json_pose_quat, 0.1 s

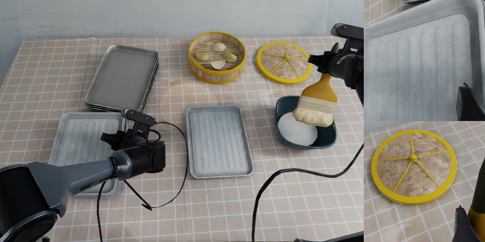R 467 -423 225, 71 -25 -66, -33 -94 1, 29. L 311 172 84, 51 52 -69, -2 -79 -62, 19. Camera -3 -2 727, 50 -1 -86, -2 -100 0
{"right": {"position": [0.467, -0.423, 0.225], "rotation": [0.072, 0.898, -0.153, 0.406], "gripper": 0.029}, "left": {"position": [0.311, 0.172, 0.084], "rotation": [0.311, -0.913, 0.097, -0.245], "gripper": 0.019}}

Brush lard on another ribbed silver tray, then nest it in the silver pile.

{"right": {"position": [0.468, -0.422, 0.241], "rotation": [0.070, 0.889, -0.154, 0.426], "gripper": 0.000}, "left": {"position": [0.304, 0.161, 0.094], "rotation": [0.300, -0.916, 0.094, -0.248], "gripper": 0.020}}
